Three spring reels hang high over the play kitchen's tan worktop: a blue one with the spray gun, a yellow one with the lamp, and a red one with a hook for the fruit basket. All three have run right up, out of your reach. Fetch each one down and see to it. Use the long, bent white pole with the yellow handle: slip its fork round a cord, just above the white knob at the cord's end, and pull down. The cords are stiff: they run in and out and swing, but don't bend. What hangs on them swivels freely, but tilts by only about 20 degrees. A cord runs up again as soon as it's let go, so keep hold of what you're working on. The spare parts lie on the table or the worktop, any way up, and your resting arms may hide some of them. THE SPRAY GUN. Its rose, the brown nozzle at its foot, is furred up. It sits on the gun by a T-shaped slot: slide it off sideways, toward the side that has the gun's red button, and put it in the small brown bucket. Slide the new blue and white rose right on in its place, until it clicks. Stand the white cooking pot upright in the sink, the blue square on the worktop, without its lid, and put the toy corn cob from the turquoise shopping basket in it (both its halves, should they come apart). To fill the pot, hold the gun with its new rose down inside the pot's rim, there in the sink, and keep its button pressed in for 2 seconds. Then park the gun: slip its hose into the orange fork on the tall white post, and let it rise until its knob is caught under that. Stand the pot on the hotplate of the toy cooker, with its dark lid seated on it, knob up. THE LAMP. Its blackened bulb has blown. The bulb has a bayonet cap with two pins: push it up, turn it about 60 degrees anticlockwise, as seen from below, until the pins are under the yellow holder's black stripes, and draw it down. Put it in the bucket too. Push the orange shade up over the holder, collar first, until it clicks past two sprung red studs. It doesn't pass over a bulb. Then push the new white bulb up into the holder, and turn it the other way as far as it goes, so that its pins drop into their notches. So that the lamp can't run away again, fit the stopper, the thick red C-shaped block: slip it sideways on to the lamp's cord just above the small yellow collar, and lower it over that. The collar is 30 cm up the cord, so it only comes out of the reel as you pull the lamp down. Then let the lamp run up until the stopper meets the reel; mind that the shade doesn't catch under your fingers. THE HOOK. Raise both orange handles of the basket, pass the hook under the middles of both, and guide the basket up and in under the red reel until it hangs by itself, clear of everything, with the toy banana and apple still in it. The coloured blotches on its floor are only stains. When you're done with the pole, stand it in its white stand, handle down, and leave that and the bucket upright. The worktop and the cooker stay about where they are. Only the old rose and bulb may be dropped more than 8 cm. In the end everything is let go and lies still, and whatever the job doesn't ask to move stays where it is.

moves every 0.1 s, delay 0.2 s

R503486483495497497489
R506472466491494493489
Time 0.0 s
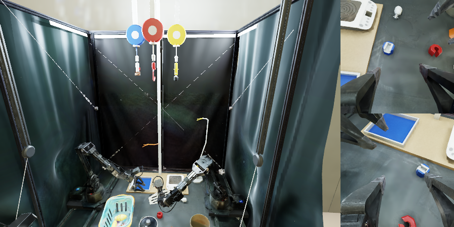C516 R472729491461545580589497545061 L451730508585553504512489401061

R504469453488493494494
R503474449488493496500
R502482451489494496500
R501486466492496498500
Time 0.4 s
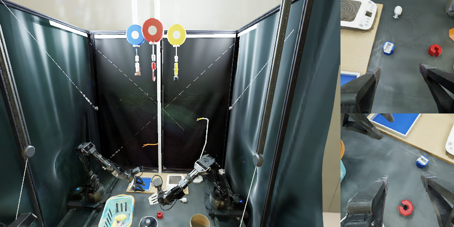C516 R473724482462555574586493550050 L451730508585553504512489401061

R501490466492496498500
R500495462491495497500
R500497454491494496500
R500499465494495497500
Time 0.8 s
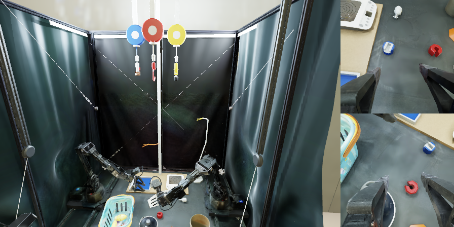C516 R473722470461564566583494555050 L451730508585553504512489401061

R499503465493495497500
R498506462492495496500
R497507459491495495500
R499505465493495496500
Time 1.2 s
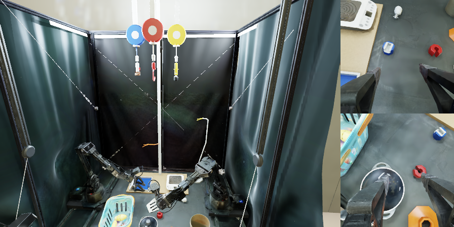C516 R473723458461571558580495560050 L451730508585553504512489401061

R497508474494496497500
R496510481494496498500
R495511485495496498500
R495509488495497499500
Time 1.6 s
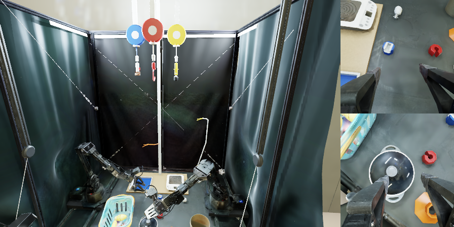C516 R472727449463577551577495563050 L451730508585553504512489401061

R495506489496498499500
R495504492497498500500
R495503493497498500500
R495503493497498500500
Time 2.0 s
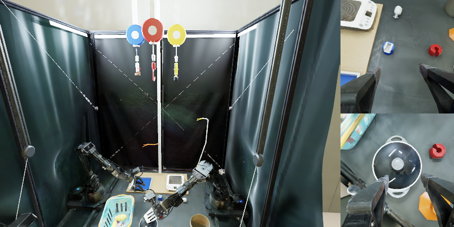C516 R471732445464581547575495566050 L451730508585553504512489401061

R495503494497499500500
R495501495497499500500
R495499496
R496496497
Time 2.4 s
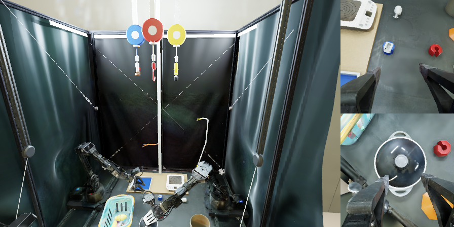C516 R471734443464582545574496568050 L451731508585553504512489401061

R496495497
R496495498
R497495498
R497495498
R498496498
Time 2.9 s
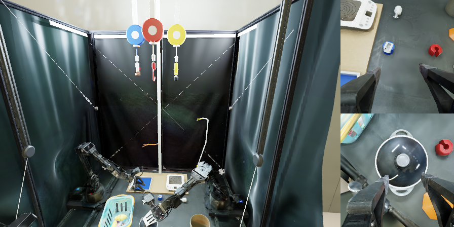C516 R470735443464583544573496568050 L451731508585553504512489401061

R499497499
R499497499
R499497500
R499497500
R500498500
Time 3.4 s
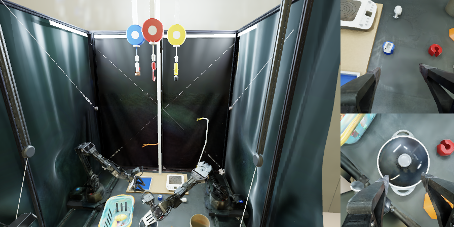C516 R470734442464583543573497568050 L451731508585553504512489401061

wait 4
R497509505499501501500
R496518509498501501500
R496522511
R496521512
R497519509
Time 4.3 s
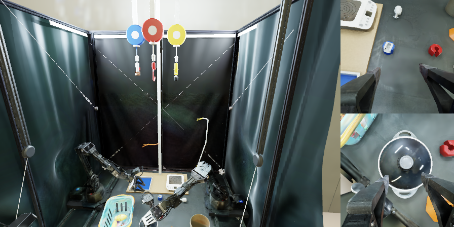C516 R468737444462583541573499568050 L451731508585553504512489401061

R497518508
R498519507
R499519507
R501517505
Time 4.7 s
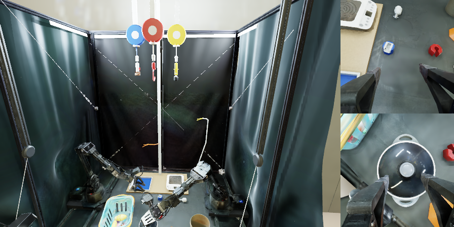C516 R466740446461583540573501568050 L451731508585553504512489401061

R501516505
R500516505
R500518507
R501516505
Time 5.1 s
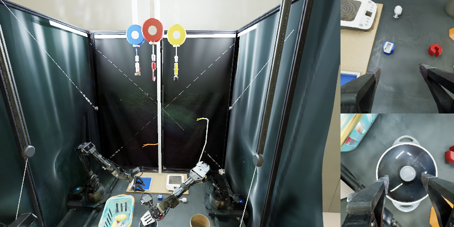C516 R465742447461583540573501568050 L451731508585553504512489401061

R502513504
R503512503
R503511503501501498460
R503511502501501498460
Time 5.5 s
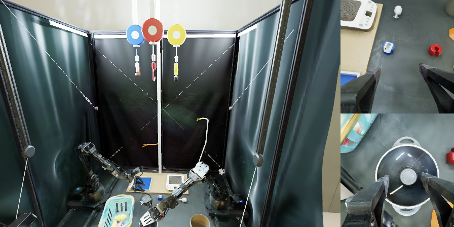C516 R464744448461583540573501568050 L451731508585553504512489401061

R503510503501501498463
R503509502501501499475
R503509502501501498475
R503509502501500498475
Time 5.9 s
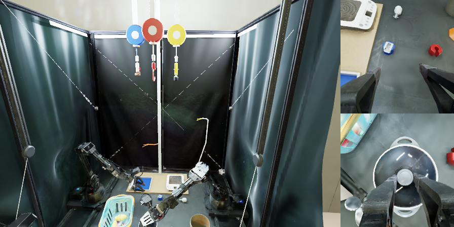C516 R464744448462583541574501568026 L451731508585553504512489401061

R503509502
R503509501
R503509501
R503509501
R503509501
R503509501
R503509501
R504509501
R504489501 L507481492499502496468
R503469501 L514462484498505493468
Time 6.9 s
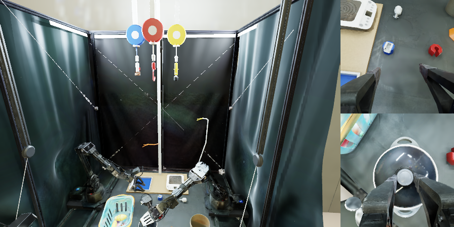C516 R464744448462583541574501567026 L451731508585553504512489401061

R509459505501497499490 L520458474497508494480
R512451508499494502490 L521464469497510498500
R516455509498493503490 L519471468497510501500
R523468515499492502490 L517477467497510504500
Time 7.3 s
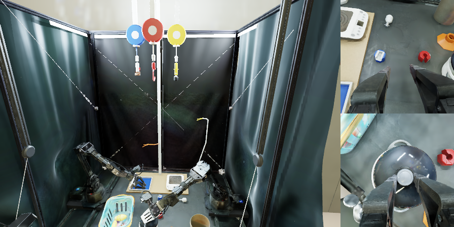C516 R467737450463583542573497569026 L454723502586551497505486401030

R529479519499491501490 L515484466498510507500
R532485521499491501490 L514489466499509508500
R533490523500492501490 L512492468501509509500
R534495524500492501490 L511494470503509509500
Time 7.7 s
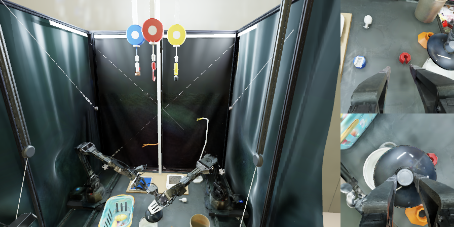C516 R475727455459583537566499575026 L458718490581557485494481402029

R534498523500491501490 L509496471502508510500
R534501523500491501490 L508497473502506510500
R534505524500491501490 L506499475503505510500
R533508523500491501490 L506499476503505510500
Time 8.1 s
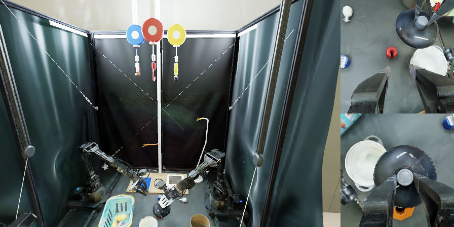C516 R487726462454583533558500581026 L460719479570568479487483402029

R533512523500491501490 L505502478504504511500
R532514522500491500490 L505502480505503511500
R532516522501491500490 L504503481506503510500
R530520521501491500490 L503504483506503509500
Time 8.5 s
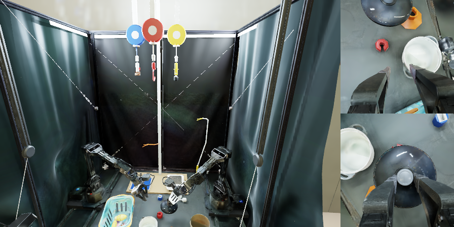C516 R499728469450582527549501587026 L460722472557579479484486402029

R530524520501491500490 L503506484507501509500
R527524518501492500490 L504506486506500509500
R519518513501495499490 L504501489504501505500
R513519508500496499490 L505503493503500503500
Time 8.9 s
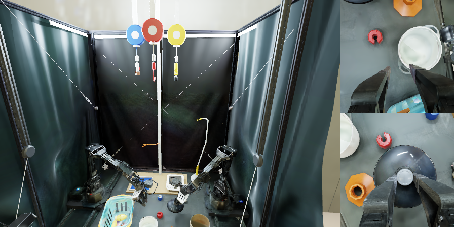C516 R510734476446581522540501592026 L460727466545588486483493402029

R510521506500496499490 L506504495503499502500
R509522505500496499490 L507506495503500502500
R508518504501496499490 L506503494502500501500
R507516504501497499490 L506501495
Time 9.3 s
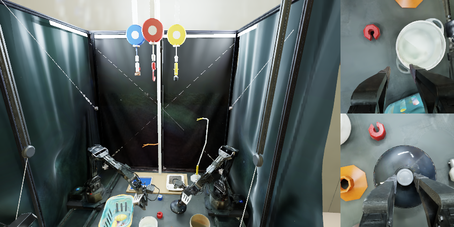C516 R514739479445581519535502594026 L460732464539592491483497402029

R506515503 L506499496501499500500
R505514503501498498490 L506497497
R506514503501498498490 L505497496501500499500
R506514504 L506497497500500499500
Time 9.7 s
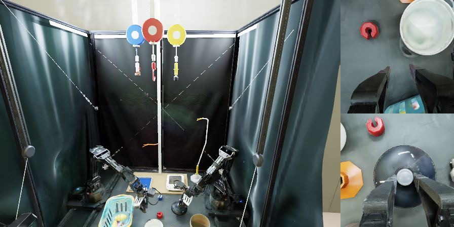C516 R516743480443580517531502595026 L460735463536593493483500401029

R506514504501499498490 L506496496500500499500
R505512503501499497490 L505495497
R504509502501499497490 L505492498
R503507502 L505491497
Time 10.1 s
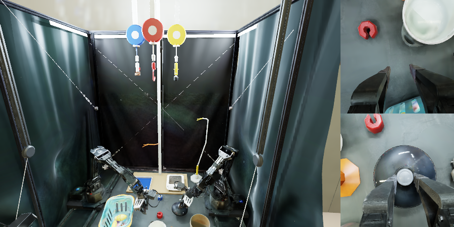C516 R517745480442580516530502595026 L460738462534594495482501402029

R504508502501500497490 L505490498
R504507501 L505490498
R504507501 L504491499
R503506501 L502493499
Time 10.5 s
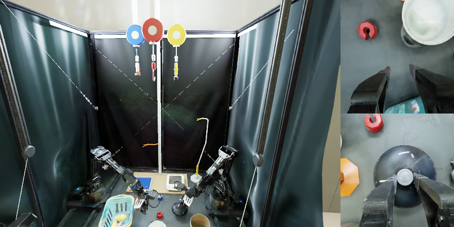C516 R517745480443581516529502596026 L461737462535594495483501402029

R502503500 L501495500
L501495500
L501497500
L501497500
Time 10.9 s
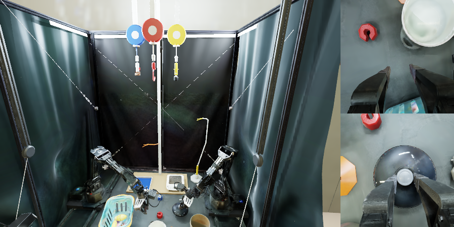C516 R517747481444582516530501595026 L461736461535593494483501401029

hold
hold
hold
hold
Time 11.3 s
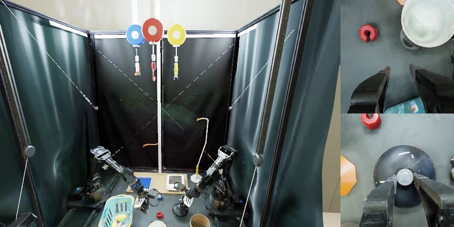C516 R517747481445582516530501595026 L462735461536593494483500401029

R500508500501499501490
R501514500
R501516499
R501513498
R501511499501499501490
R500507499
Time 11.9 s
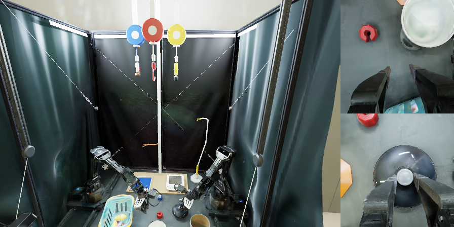C516 R518751481444581517530501595026 L462735461536593494483500401029

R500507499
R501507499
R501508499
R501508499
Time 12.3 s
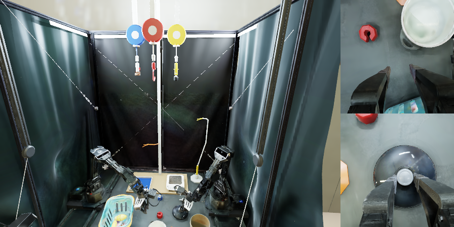C516 R518754481444581518530500595026 L462735461536593494483500401029

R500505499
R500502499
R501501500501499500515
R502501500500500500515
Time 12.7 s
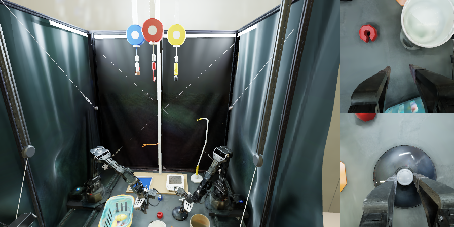C516 R518756481443581517529500596026 L462735461536593494483500401029

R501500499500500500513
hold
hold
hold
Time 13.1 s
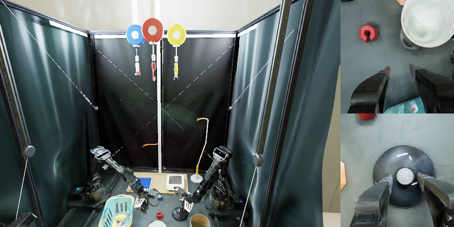C516 R518757481443581517529500596039 L462735461536593494483500401029

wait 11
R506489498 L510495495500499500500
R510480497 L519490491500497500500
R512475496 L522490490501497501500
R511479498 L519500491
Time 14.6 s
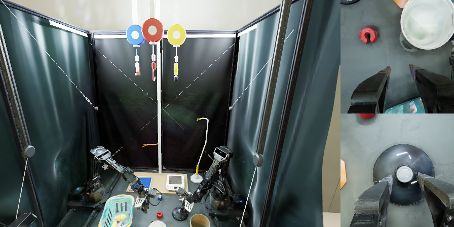C516 R519755480444581518528499596039 L464733460537593494484500401029

R509484498 L515506492500498501500
R506487499 L513510495
R505489498 L510509495
R503490497 L509508496
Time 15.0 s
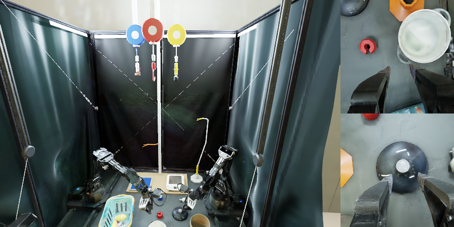C516 R523748480443581518529499596039 L470732457537593495486500401029

R502491497 L508507497501499501500
R501490497 L508508497
R501490496 L508507497500498501500
R499490496 L506507498
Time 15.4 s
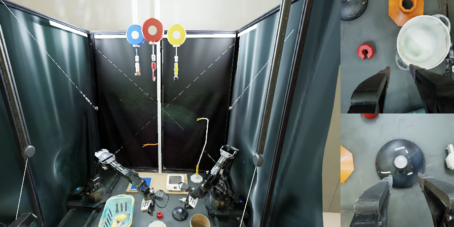C516 R525745480444581518529499596039 L473734456537593496487500401029

R497492496 L504505499
R496494496 L502504500
R496496496 L500503500
R496496496 L500504500
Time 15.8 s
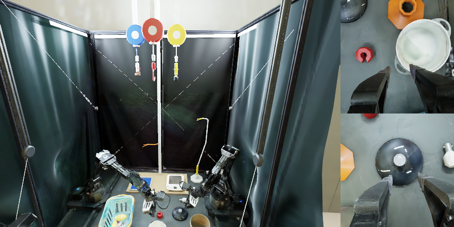C516 R526744480444581518530499596039 L475735455536593496488500401029

R496496496 L500504500
R495496497 L500503500
R496497497
R498498499
hold
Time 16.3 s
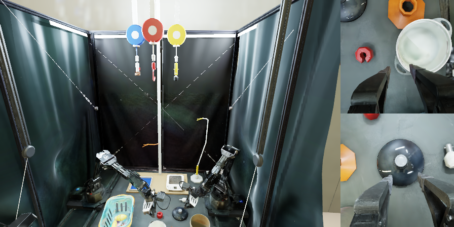C516 R525743479444581518529499596039 L475735455536593496489500401029

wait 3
L505513499500499499500
L509524499500498498500
L509525500
L507523501
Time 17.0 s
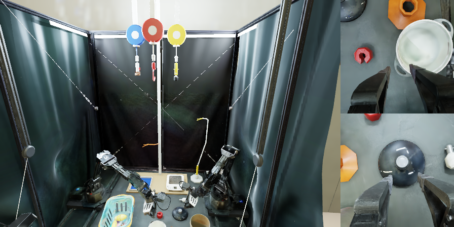C516 R525743479443580518529500596039 L476738455536593496490500401029

L505521502
L505519503
L505516504
L504512503
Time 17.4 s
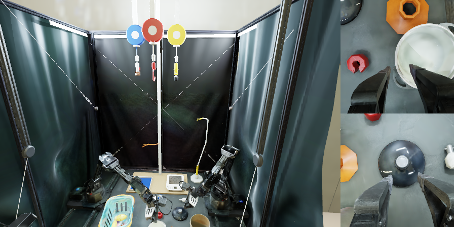C516 R525743479443580518529500596039 L479745453538593496490500400029

L505507504
L506507505
L506507505
L506506505
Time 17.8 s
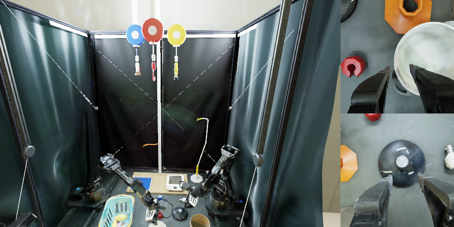C516 R525743479443580518529500596039 L479749453537593496490500401029

L506505506
L505503505
L504501505
L503499505500499499471
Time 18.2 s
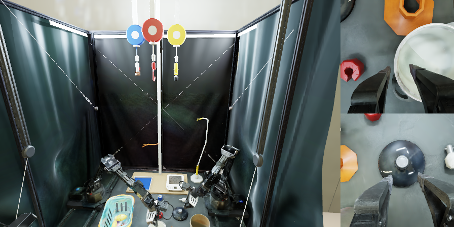C516 R525743479443580518529500596039 L480752453537593496490500401029

L503499505500498499471
L503499505500499499484
L502499505501500500495
L501499505501499500495
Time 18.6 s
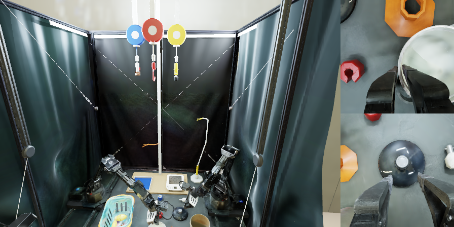C516 R525743479443580518529500596039 L481752453537593496491500400006

L501499504500499500495
L500500502
L500500502
hold
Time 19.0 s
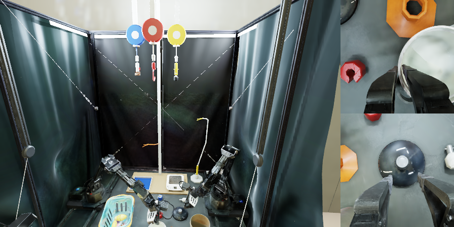C516 R525743479443580518529500596039 L481752454538593497491500400006

L499500498
L499499498
L499500498
L499500498
L499500498
L499500498
L499500498
L499500498
L499499498
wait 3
L499487500
L499475500
L501463499
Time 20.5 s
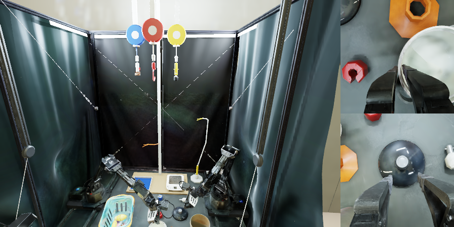C516 R525742479443580518529500596039 L481752455537593497492500400006

L504455498
L498449508500496497495
L492443519500491497495
L487451528500489498495
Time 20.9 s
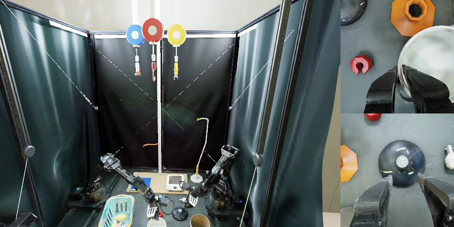C516 R525742479443580518529500596039 L480743455535594498493501400006

L484465534500489499495
L483476539500489499495
L482482541500489499495
L481484541500490499495
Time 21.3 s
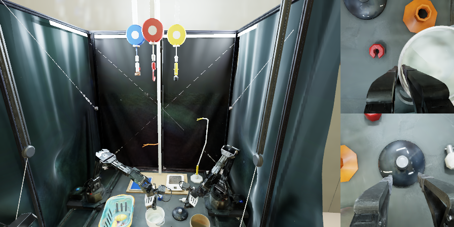C516 R525742479443580518529500596039 L475729463537593502504500400006

L480487541500490500495
L480489542501489500495
L479491542501489500495
L479492541501489500495
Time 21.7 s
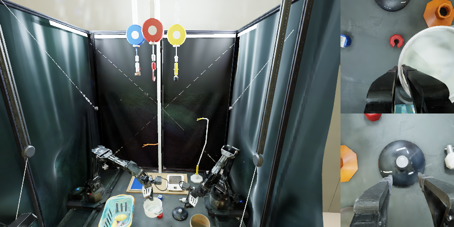C516 R525742479443580518529500596039 L469724476537593506515500401006

L479493541500490500495
L479496542500490501495
L479497542500489500495
L478498542501489501495
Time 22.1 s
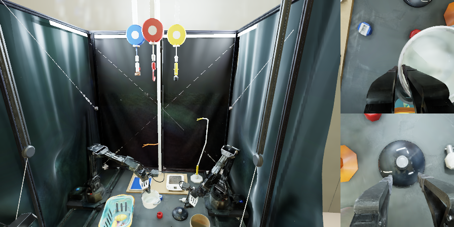C516 R525742479443580518529500596039 L462721488536593510526500403006

L478499541501489500495
L478499541501490501495
L478501541500490501495
L478502542500489501495
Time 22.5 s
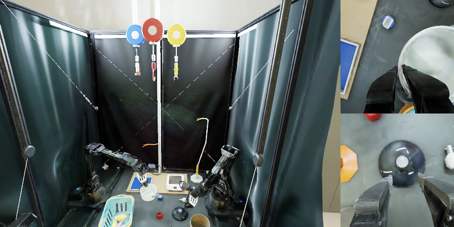C516 R525742479443580518529500596039 L455719502535593514537500407006

L478503540500490501495
L478504540500490501495
L478506540500490501495
L478506540501490501495
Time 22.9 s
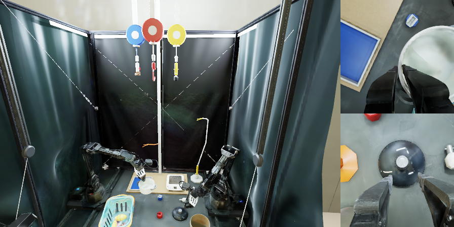C516 R525742479443580518529500596039 L448719515533593518549500413006

L478508540501490501495
L478508540500490501495
L478509540500490501495
L477511539500490502495
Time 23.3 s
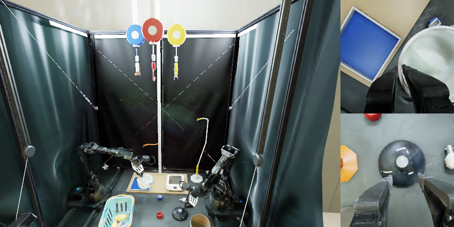C516 R525742479443580518529500596039 L441719528530593521558500419006

L477513539500490502495
L478514538500490502495
L478516538500490501495
L478518537499491501495
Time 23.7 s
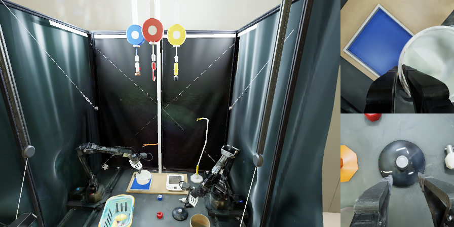C516 R525742479443580518529500596039 L435722541527593525568500426006

L480519534499491501495
L485517525499493502495
L489520517499495502495
L492522513499496502495
